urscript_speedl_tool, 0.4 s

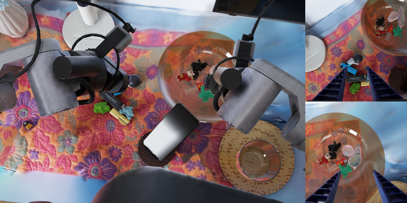R 199 770 253, 9 89 44, 98 0 -21, 72. L -76 727 275, 37 84 39, 73 -1 -68, 45. Camera 878, 0 97 26, 100 0 0

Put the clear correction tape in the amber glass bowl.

speedl(in_tool([-0.025, -0.001, -0.144, -0.01, 0.00, 0.01]), a=5) # right
rq_move(19) # right
speedl(in_tool([0.000, 0.000, 0.000, 0.00, 0.00, 0.00]), a=5) # left
rq_move(144) # left
